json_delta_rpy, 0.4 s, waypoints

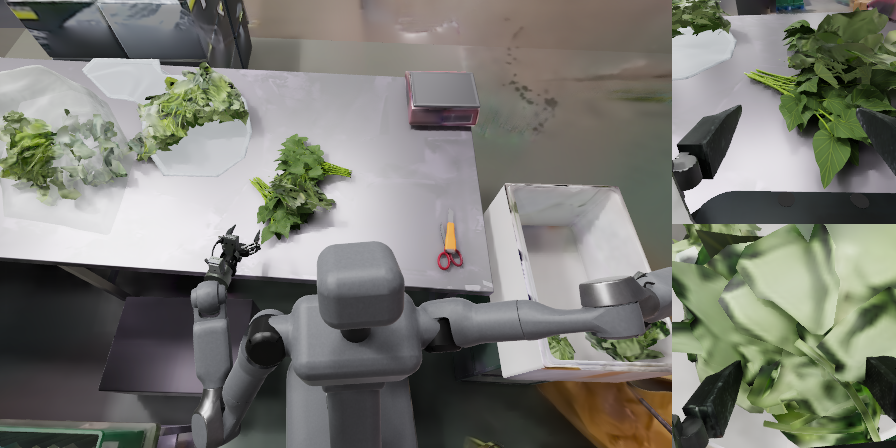R 24 -865 109, -12 -13 -98, 75 -66 0, 84. L 416 336 131, 92 -25 -29, -26 -96 -2, 88. Camera -182 50 1251, 47 -2 -88, -5 -100 -1

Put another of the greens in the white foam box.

{"right": {"position": {"x": -5.8, "y": -2.7, "z": -125.7}, "rotation": {"roll": 0.4, "pitch": 0.0, "yaw": 0.0}, "grip": 0.89}}
